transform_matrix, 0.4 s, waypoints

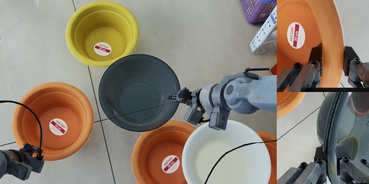R 432 -113 310, 25 57 -78, 17 77 61, 10. L 304 359 113, 25 -24 -94, -86 40 -33, 23. Camera 92 10 1440, 31 -1 -95, -4 -100 0
right matrix: -0.954 0.169 0.249 0.432 0.285 0.771 0.569 -0.113 -0.096 0.614 -0.784 0.310; gripper: 0.010
left matrix: -0.454 -0.855 0.249 0.304 -0.884 0.399 -0.243 0.359 0.109 -0.331 -0.937 0.113; gripper: 0.023

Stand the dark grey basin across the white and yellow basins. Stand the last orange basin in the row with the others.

right matrix: -0.947 0.183 0.263 0.413 0.306 0.765 0.567 -0.166 -0.097 0.618 -0.781 0.352; gripper: 0.000
left matrix: -0.696 -0.699 0.166 0.277 -0.710 0.633 -0.309 0.340 0.111 -0.333 -0.936 0.114; gripper: 0.000
